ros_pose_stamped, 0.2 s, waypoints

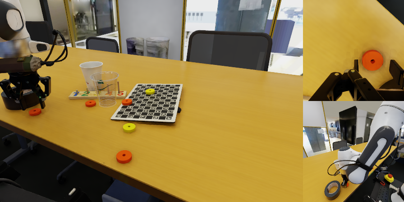R 396 209 26, 0 -1 -100, -51 86 -1, 55. Camera -6 -369 332, 83 34 -44, 37 -93 -1
pose: {position: {x: 0.3956, y: 0.2088, z: 0.0259}, orientation: {x: -0.264, y: 0.964, z: -0.003, w: 0.000}}
gripper: {position: 0.0547}

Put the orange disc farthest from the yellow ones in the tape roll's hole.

pose: {position: {x: 0.3944, y: 0.2097, z: 0.0135}, orientation: {x: -0.257, y: 0.966, z: -0.004, w: 0.000}}
gripper: {position: 0.0543}
